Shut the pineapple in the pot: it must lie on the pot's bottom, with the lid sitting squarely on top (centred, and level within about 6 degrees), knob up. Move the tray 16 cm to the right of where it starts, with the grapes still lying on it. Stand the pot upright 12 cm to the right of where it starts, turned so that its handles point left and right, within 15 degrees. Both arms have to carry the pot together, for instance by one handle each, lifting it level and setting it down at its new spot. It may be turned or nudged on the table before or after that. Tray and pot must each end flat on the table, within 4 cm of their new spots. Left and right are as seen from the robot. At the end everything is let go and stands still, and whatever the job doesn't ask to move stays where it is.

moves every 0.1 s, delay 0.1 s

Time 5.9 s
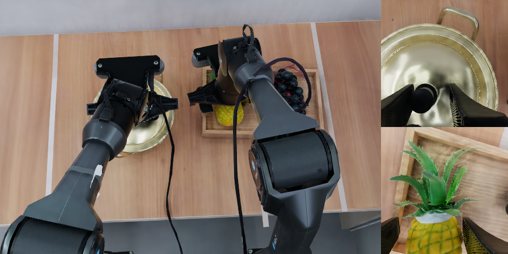C570 R521720340496600502597503524070 L476707333497594534600500507037

R504502500500501500488 L497502501501500500488
R503502500500501500488 L497502501501500500488
R503502499500501500488 L497502501501500500488
R503502499500501500488 L497502501501500500488
R503502500500501500488 L497502500501500500494
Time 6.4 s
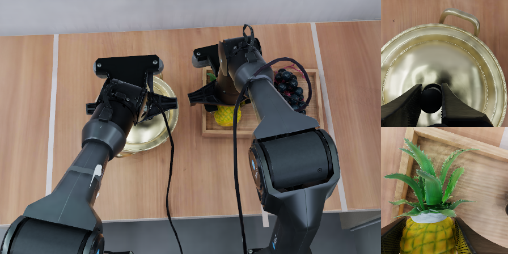C570 R521720340496600502597503524054 L476707334497594534600500508023

R503502500500501500488 L497502500500500500494
R503502500500501500488 L498502500500500500494
R503502500500501500494 L498502500500500500504
R503502500500501500494 L498502500
R503490500500501500494 L498490500
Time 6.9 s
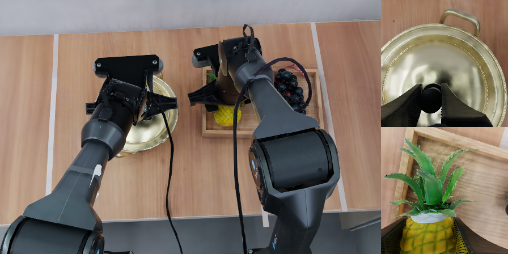C570 R521720340496600502597503524052 L476707334498594535600500507023

R503478500501501500504 L498478500
R500465499503500501500 L489473498501498501500
R497454499505500502500 L480472497502497500500
R496449499507499502500 L474475495501496500500
R497463499505499502500 L482482497
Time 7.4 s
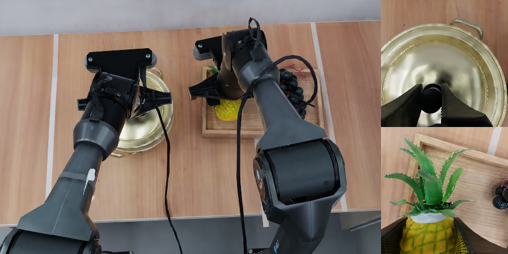C570 R521711341495600505597504523052 L472700333496594534600500509023

R489469496505499503500 L476488496501497500500
R481470494506499504500 L467492494501495500500
R475465494508499504500 L458493492501494500500
R478470495507499504500 L468496492501496500500
R472477493505500503500 L468497491500496500500
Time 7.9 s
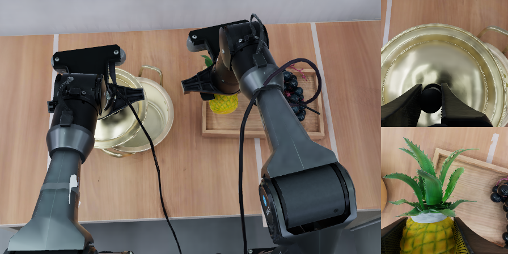C570 R517699339491599512597506525052 L460697332494594534599500516023

R466483490503500503500 L465497491500496500500
R459485488503500503500 L458496490501495500500
R469487491503500503500 L468496492501496500500
R468489491502500502500 L468496492501496500500
R464490490502500502500 L465495492501495500500
